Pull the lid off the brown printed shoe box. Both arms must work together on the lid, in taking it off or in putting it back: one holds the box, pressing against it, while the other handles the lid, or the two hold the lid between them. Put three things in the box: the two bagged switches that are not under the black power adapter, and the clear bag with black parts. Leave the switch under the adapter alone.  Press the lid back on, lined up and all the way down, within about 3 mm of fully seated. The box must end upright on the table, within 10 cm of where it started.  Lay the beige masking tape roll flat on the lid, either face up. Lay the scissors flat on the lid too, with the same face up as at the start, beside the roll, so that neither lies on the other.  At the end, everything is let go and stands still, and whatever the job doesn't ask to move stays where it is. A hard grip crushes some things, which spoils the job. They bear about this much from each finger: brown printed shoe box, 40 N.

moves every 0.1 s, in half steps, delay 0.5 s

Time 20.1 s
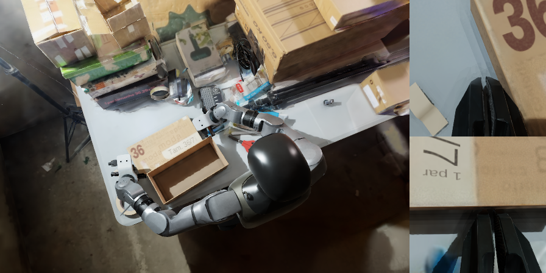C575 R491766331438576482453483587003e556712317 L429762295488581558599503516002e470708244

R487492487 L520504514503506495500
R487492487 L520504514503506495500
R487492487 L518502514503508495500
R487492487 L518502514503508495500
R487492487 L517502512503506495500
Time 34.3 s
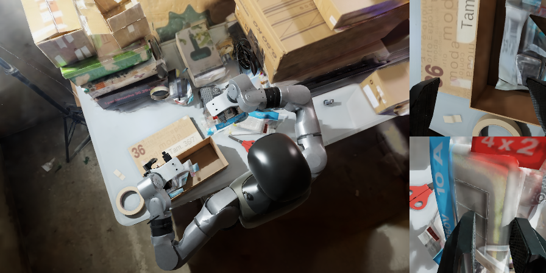C575 R517722334485599497449495586023e564680329 L463730287506590542559531425073e475694224

R442506413462506497490e443496452 L427564505508442471460
R452510427471504499490 L430572500508442473466
R471534457497502503490 L433580495508444473478
R481548480520502508490 L435582493507444476492
R492566494538500512490 L445570492506452480500
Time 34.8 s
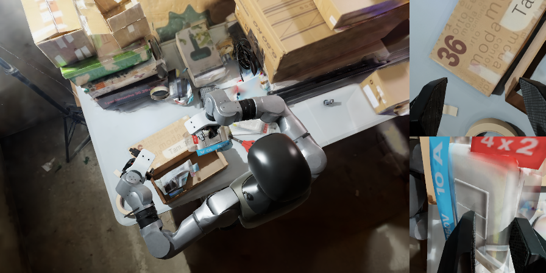C575 R502723311487594468452522585023e547682322 L446735292504586551588521457050e471694232

R493576496544496514490 L455560490503460485500
R494574501540498513490 L471536488498478492500
R494566501531498509490 L486518491497490497500
R496564501524498507490 L495504495
R500566500522498505490
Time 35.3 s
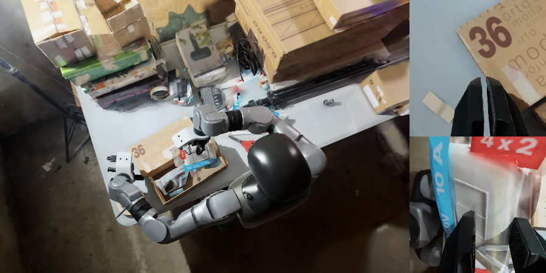C575 R493727300484591461453528584023e539684315 L432747295498580559600506495003e469702240

R500564498517496504490
R500560498517496504490e505534486
R499540496511496502490
R504524491
R510516491
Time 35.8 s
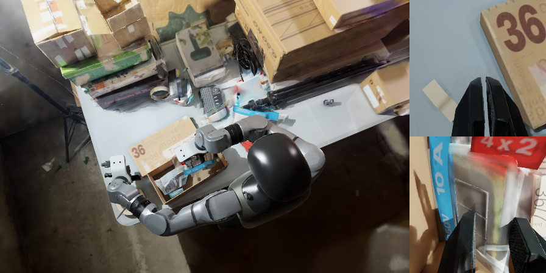C575 R491744299477596486452501588022e539697312 L427755294493580559599499513002e469707244

R510514491
R510514491
R510512491
R511512493
R511512495
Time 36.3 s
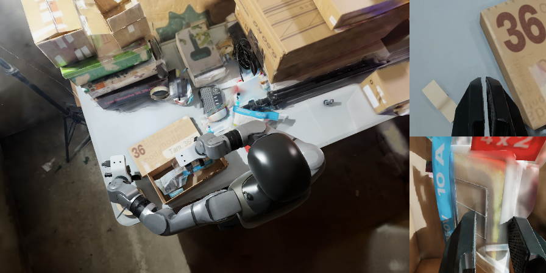C575 R490751300473596495452491587022e539702310 L427755294493580559599500513002e469707245

R511510493
R511510495499500496514
R511508495499500496512
R509506494497500497509
R500496492
R500470490493496497500
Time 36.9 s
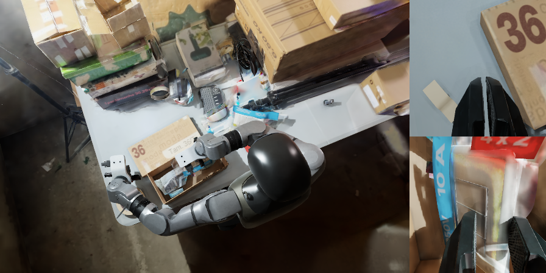C575 R490751300473596495451490587021e539703310 L427755294493580559599500513002e469706245

R502446489489496496500
R500500500500500500500
R500500500500500500500
hold
R495484503
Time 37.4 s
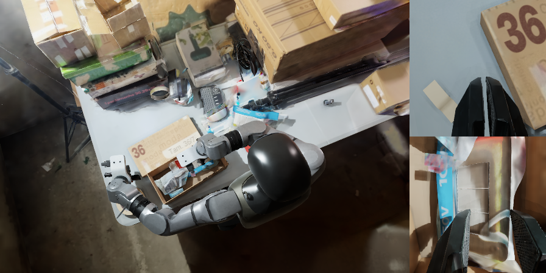C575 R491752301475597496452491587032e540703310 L427755294493580559599500512002e469706245

R499496494
R499496494
R499472494492498500500
R500446492485496497500
R504430491472498494500
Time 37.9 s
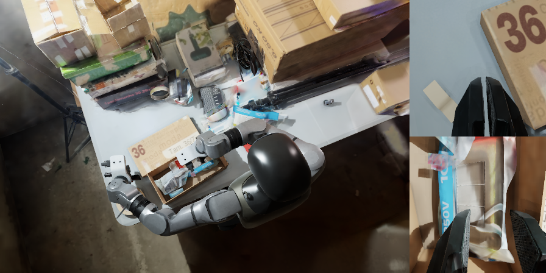C575 R491749301476597495452492587032e539700311 L427755294493580559599500512002e469706245

R511432485458498489500
R516446490454502488500
R519458495456502490500
R535478518470510497500
R547492542484516504500
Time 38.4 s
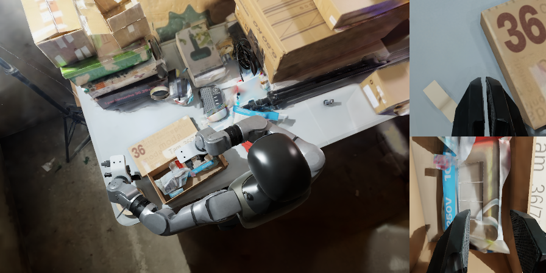C575 R491743301477597491451497587032e539696313 L427755294493580559599500512002e469706245

R568506570496524509500
R577512584503528514500
R588514592508532515500
R589514590510532516500e624522530
R594516583514536515540e626522511
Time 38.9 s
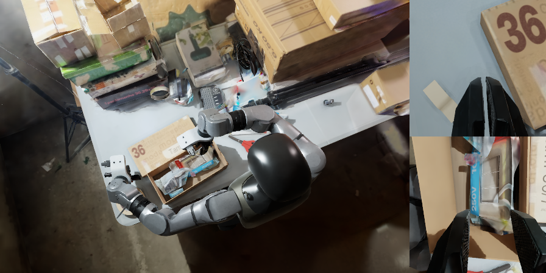C575 R497734304481592467457522587032e544690319 L427755294493580559599500512002e469706245

R598520574516538515540
R598524551519540510537
R601524546524544507517
R579516531522536505507
R564508528521528503500
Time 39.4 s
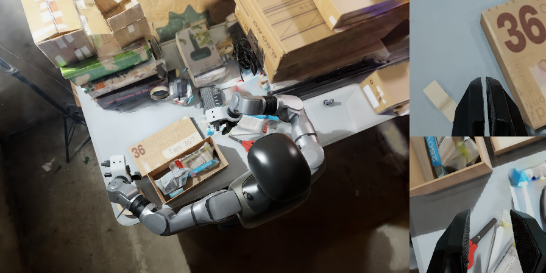C575 R517740325468592478481517597039e569698328 L427755294493580559599500512002e469706245

R529496520513514503500
R511494512507506503500
R499494504
R499496502
R499496502
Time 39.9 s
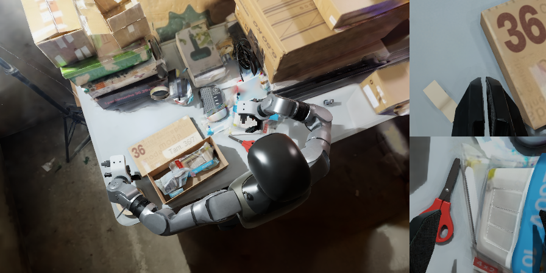C575 R540748334462592500511505599082e592706322 L427755294493580559599500512002e469706245

hold
hold
R502522500
R501546498502496500500
R503568497
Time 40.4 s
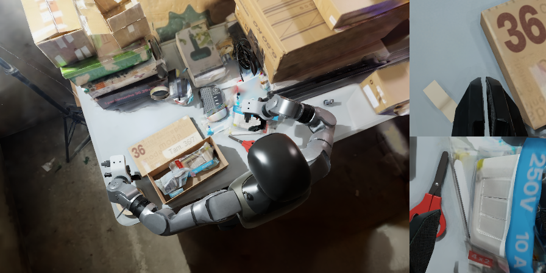C575 R543747336461592505515501599082e595707320 L427755294493580559599500512002e469706245

R502574501
R500574502
R498570500
R500544502
R502522500
R502506500500498500460
R501504498500500500460
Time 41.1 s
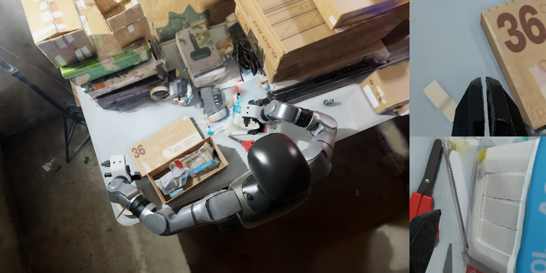C575 R543758335461592504514501599082e597710317 L427755294493580559599500512002e469706245

R501504498500500498460
R503504495498500499460
R503504493498500499460
R501502496498500499460
R501502498498500499460
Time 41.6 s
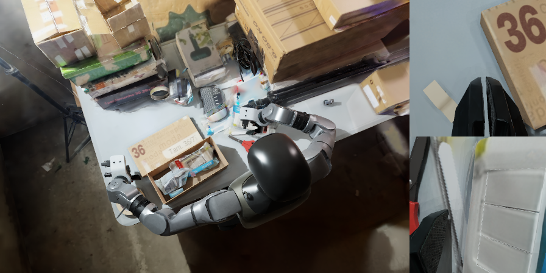C575 R543764336460592505514500599060e596713316 L427755294493580559599500512002e469706245

R501502498
R501476498
R501448498
R497414503
R484392512505498505490
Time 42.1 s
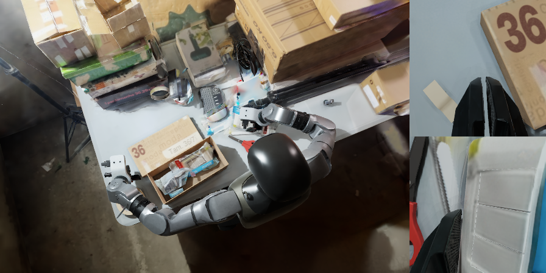C575 R543765336460592505514500599046e596712316 L427755294493580559599500512002e469706245

R488424509
R495462505
R497488505
R494488508
R494488510
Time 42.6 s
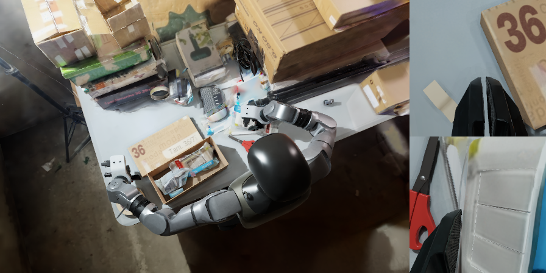C575 R543756336462593504514501599046e596710318 L427755294493580559599500512002e469706245

R494488510
R494490508
R495494505
R497496503
hold
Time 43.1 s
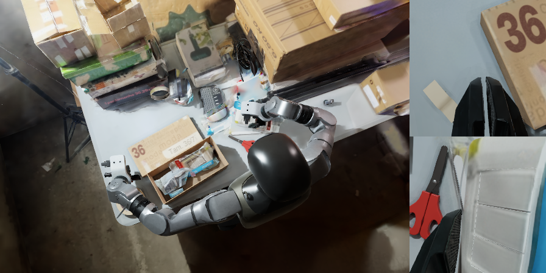C575 R543750336462593504513501599046e595707320 L427755294493580559599500512002e469706245

hold
hold
hold
R479490491489490505490
R460478481479482507490
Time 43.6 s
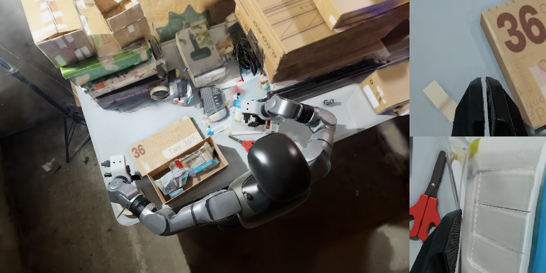C575 R542749337461592505513500599046e594706321 L427755294493580559599500512002e469706245

R438468465468468512490
R430468455460462512490
R419466443458458512490
R413464436457456510490
R410468416466458504490
R407472403475460498490
R411484385489466490490
R419490383501472485490
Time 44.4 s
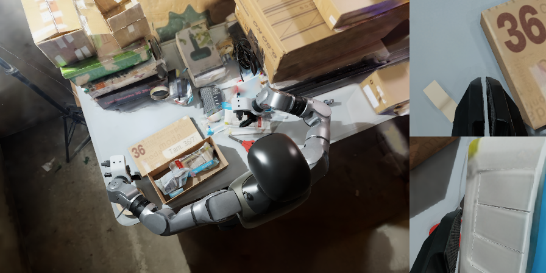C575 R530741332454587481493518598046e586701326 L427755294493580559599500512002e469706245

R428494387507478484490
R432494397508480484490
R450504426505488486490
R466516451506492490490
R488548476506498492490
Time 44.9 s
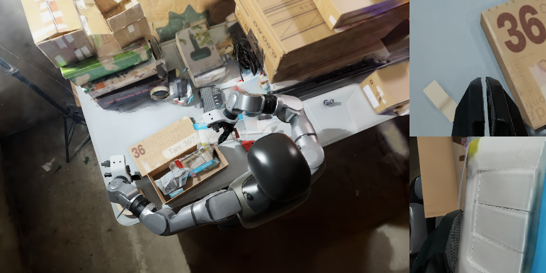C575 R508734310463580452462534586046e564697327 L427755294493580559599500512002e469706245

R498568482509498496490
R505580486508498498490e506536490
R505580488508498498490e506534492
R507574486
R507574486504498499490
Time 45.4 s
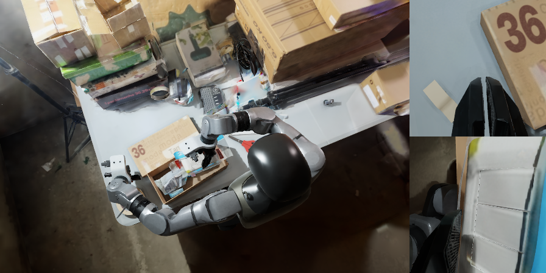C575 R496733291477583450453535581046e544695318 L427755294493580559599500512002e469706245

R504568489
R502564489
R501540494
R503520495
R502508500
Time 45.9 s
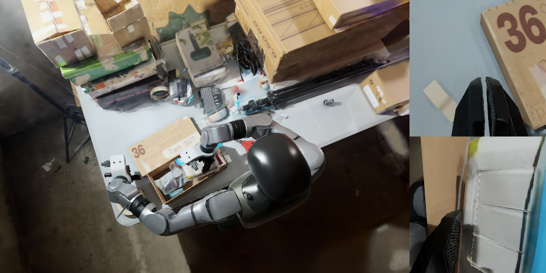C575 R496750288478586454454532583046e544703315 L427755294493580559599500512002e469706245

R501506498
R503506497
R503506497
R501504498
hold
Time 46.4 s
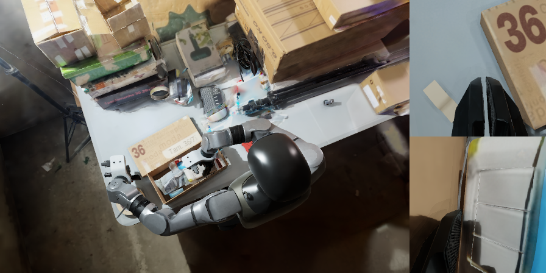C575 R496758287478587455453531583046e545707313 L427755294493580559599500512002e469706245

hold
hold
hold
R500500500500500500514
R500498500500500500510
R500498500500500500508
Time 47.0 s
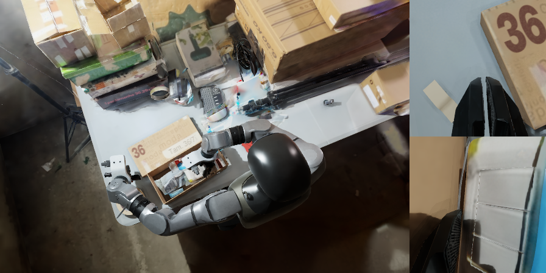C575 R496759287479587456453531583046e545707313 L427755294493580559599500512002e469706245

hold
R499474506
R498448509
R496424511496500499500
R499416504491500498500
R498406509487502499500
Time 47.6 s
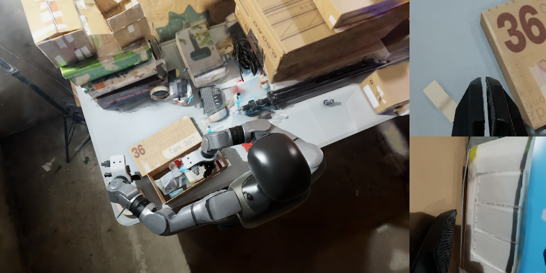C575 R496759287479587455452531582055e545707313 L427755294493580559599500512002e469706245

R498400511485502499500
R500418527489502498500
R503442538491500498500
R508472576497502497500
R513490606501500496500
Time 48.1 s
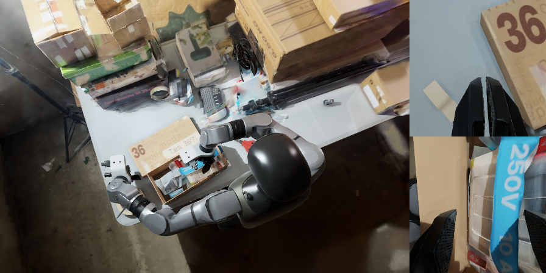C575 R495747290478588457452529583055e544700316 L427755294493580559599500512002e469706245

R510516629509504504460
R507536634513508513460
R497558618518516531465
R490572599522520542484
R483574574524522550500
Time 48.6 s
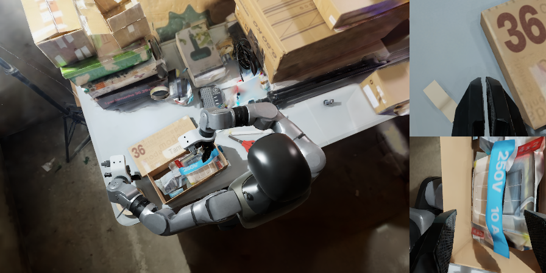C575 R495733300479586453453534582055e545690320 L427755294493580559599500512002e469706245

R473566558525520554500
R472552546521518546500
R475538541518514541500
R482516529512508524500
R492502516507504513500
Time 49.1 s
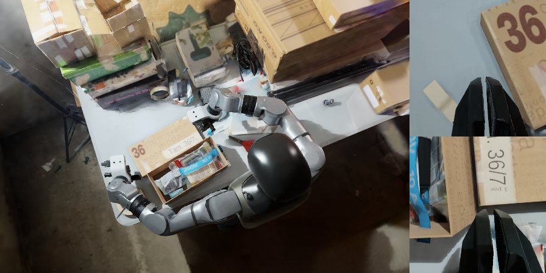C575 R497745325460585465459517590004e554695325 L427755294493580559599500512002e469706245

R495494505
R499496502
hold
hold
hold
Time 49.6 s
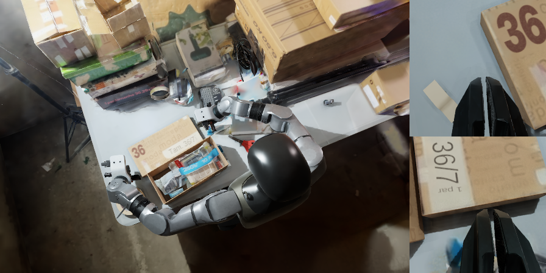C575 R493757332436575481467497594003e562707323 L427755294493580559599500512002e469706245

hold
hold
R505524505500502500500 L500522508501498498500
R510546508500506500500 L500546516503496493500
R501550504 L508556517500494492500
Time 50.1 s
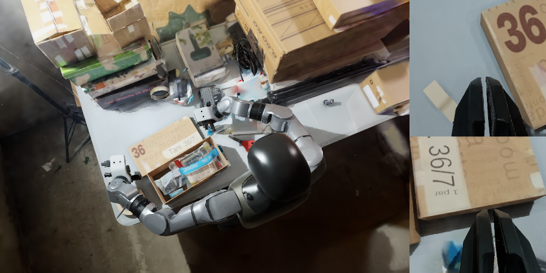C575 R492756333435574482468494594003e562708323 L427755294493580559599500512002e469707245

R491540496 L518552508496496493500
R484524492 L522532505
R486514491 L523516509
R486506491 L525508511
R483502490 L526504514
R486500491 L522500515
R487496489 L520502514505502495500
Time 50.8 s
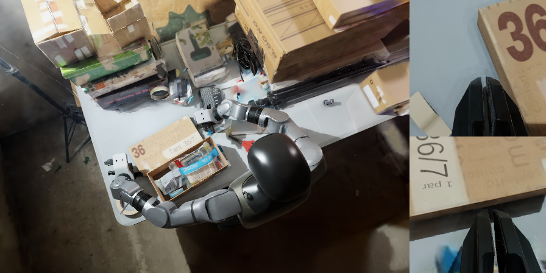C575 R492763333434573483470495595003e560710321 L428762297494579561599496515002e469710249

R487494487 L517502512504504493500
R488492484 L517502512504504493505
R488492484 L517502512504504493500
R488492484499494502500 L517502512505504495500
R486492485499494502500 L517502510505504495500
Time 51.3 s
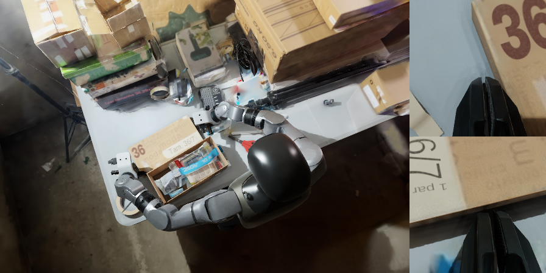C575 R491765333435575486473495596003e557711319 L429763298490581558599499517001e470711248

R486492485499496502500 L515502511503504495500
R486494485499496504500 L514502509503504495500
R488494484497496505500 L514502509503504495500
R488492484497494505500 L515502511503504495500
R488492484497494505500 L514502509503504495500
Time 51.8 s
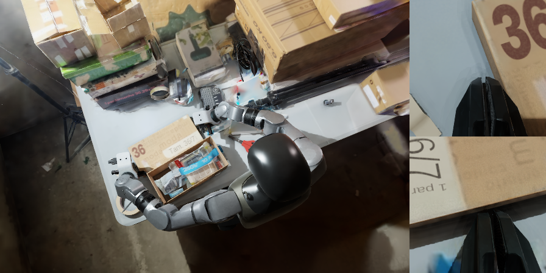C575 R491766334436576487473494596003e557711319 L429763298491581558598499518002e470711248

R488494484497494505500 L514502509503504495500
R488492484497496505500 L514502509503504495500
R488492484499496504500 L514502509503504495500
R488492484499496504500 L514502509503504495500
R488476484497494505500 L514484509503504495500
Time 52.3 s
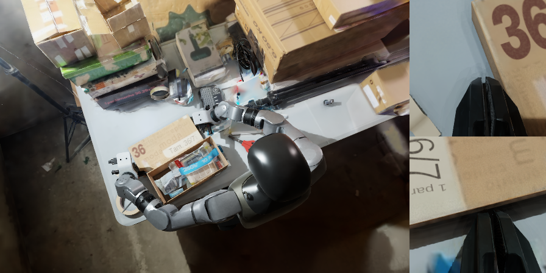C575 R491766334436576487473494596003e556711319 L430763298491581558598499517002e470711247

R488458482497494505500 L512466509503504495500
R486422483497494505500 L512430509503504495500
R484394483497496505500 L509402510503502497500
R486376483495496505500 L511384510505502497500
R487374480495496505500 L511380510505502495500
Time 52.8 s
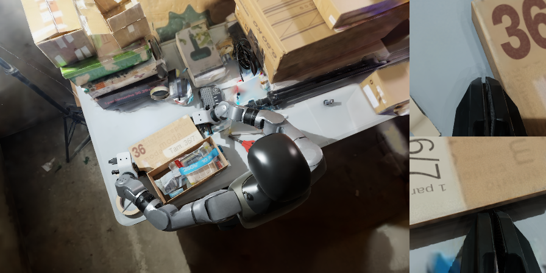C575 R491765334436576487473493596003e557710320 L430763298491581558598499517002e470711247

R492394475495496505500 L515400505505502495500
R497414470493496506500 L520420499505502495500
R515448451493496506500 L542454480507504494500
R530466435496496507500 L557472462507504494500
R548478415497494507500 L572478448509504496500
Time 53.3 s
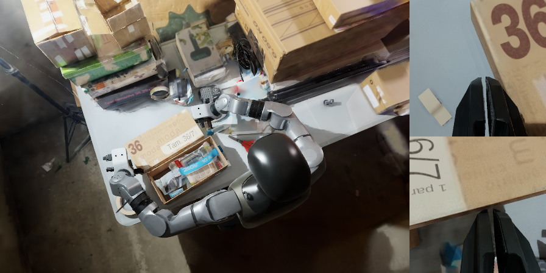C575 R491748335437576488473493596003e561704325 L430746298491581558599499517002e468704243

R557480402497492507500e549550489 L573470446513504501500
R562480397498492509500e542556480 L578470438511506504500
R560476399498492511500 L579472436511506504500
R553474411498492511500 L575476443509508502500
R545478422498494511500 L569482451506508501500
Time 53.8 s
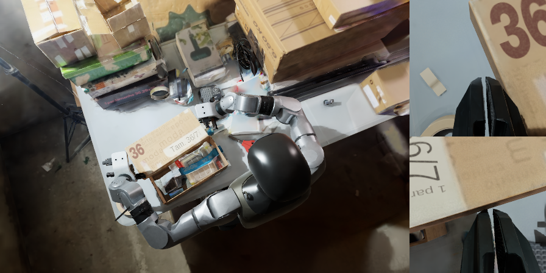C575 R496738329437577488474494596003e567700327 L436738290493583555598497518002e470699235

R523482447498494509500 L546486477504510499500
R505484468496494509500 L530490495503510497500
R496488482495494505500 L520494508503510495500
R494492485495496503500 L522498507503510493500
R494492485495496503500 L522500505501510494500
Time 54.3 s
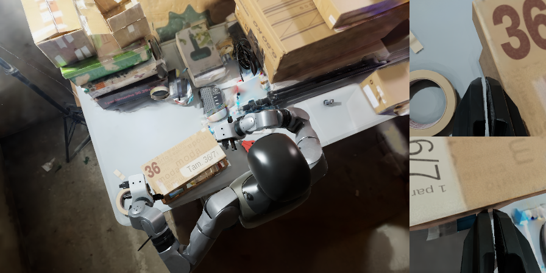C575 R511737311438577487473494596003e575711323 L450735274490581558598497520002e484702218

R494494485495496503500 L522500505500510492500
R494494485495496503500 L524500507502510491500
R494496485495496503500 L524500507502510491500e500506502
R494496485495496503500 L524500507502510491500
R494496485495496503500 L524502505500508492500
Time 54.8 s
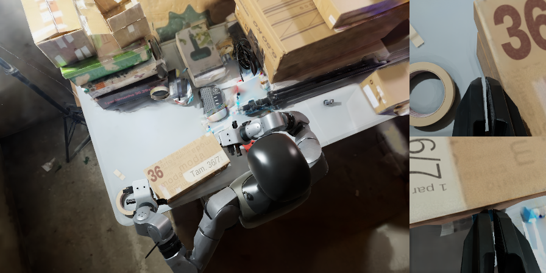C575 R514736307436576487472492596003e576714322 L452734271488580559598500521002e488703215

R495496487495496503500 L526504504500510490500
R494496485495496503500 L524504505500510490500
R494496485495496503500 L524502505502510491500
R492494485497496503500 L522502505502508491500
R494494485495496503500 L524502505502508491500
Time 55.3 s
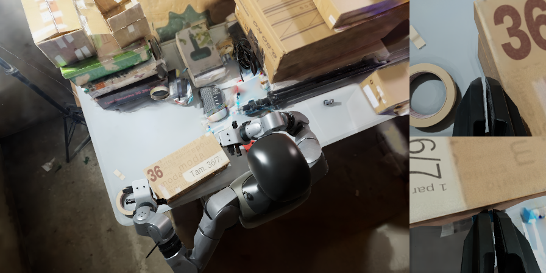C575 R513736307436575487472492596003e576714322 L452733271487580559598501520002e488703216

R494496485495494503500 L524504505500508490500
R494496485495494503500 L524502505500510490500
R492494485495496503500 L522502505500508492500
R489490488496498507500 L519502504500508492500
R489490488496498507500 L519504504500508492500
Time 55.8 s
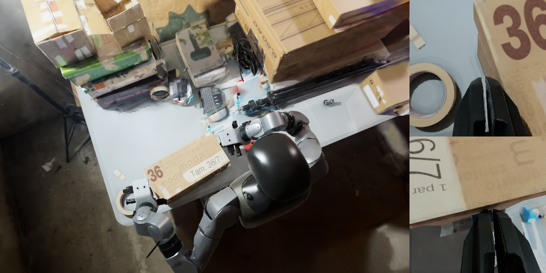C575 R513736307436576488473492596003e576714322 L452733271487580559598501520001e488703216

R491492488495498505500 L524502505502508491500
R491492488495496505500 L522502505502508491500
R492492485493496506500 L521502503502508491500
R492494485493496504500 L522502505500510492500
R491492488495498505500 L522502505500508492500
